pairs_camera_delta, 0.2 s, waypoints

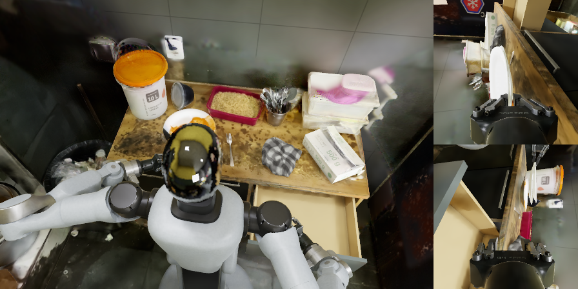R 265 285 1213, -41 -53 74, -12 -77 -63, 48. L -173 58 1346, 85 -21 48, -23 67 71, 12. Camera 1205, 0 -59 -81

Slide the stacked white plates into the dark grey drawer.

R: position x=-15 y=-19 z=+8 rotation rx=+0.0 ry=-1.2 rz=-1.6 grip=+2 | L: position x=+25 y=+11 z=-2 rotation rx=-0.3 ry=+1.6 rz=+2.3 grip=-12
